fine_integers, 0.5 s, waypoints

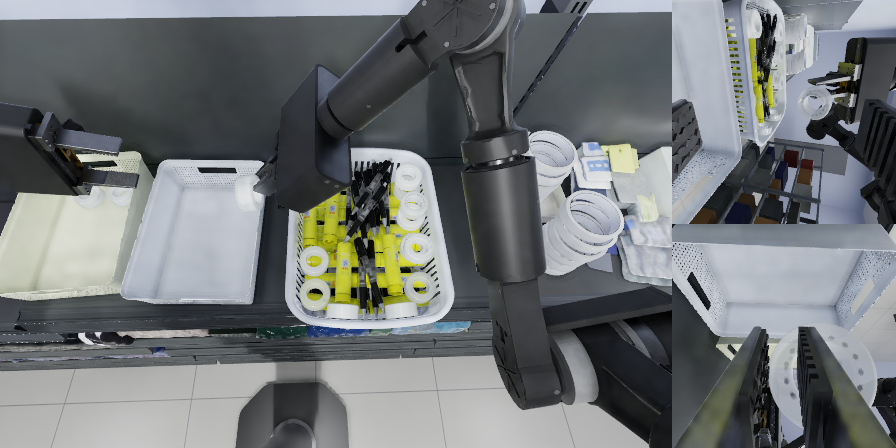R 495 -96 205, 1 63 -78, -100 0 -1, 13. L 527 105 204, 3 -97 -26, -2 -26 97, 73. Camera 256 -177 554, 45 -3 -89, -3 -100 2
49504,-9648,20496,-18277,18201,6346,1326,52702,10454,20357,18310,-14,408,7267

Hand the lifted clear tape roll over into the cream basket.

51674,-2677,20298,-16970,17059,8035,0,50305,4225,19989,15835,33,-36,7172
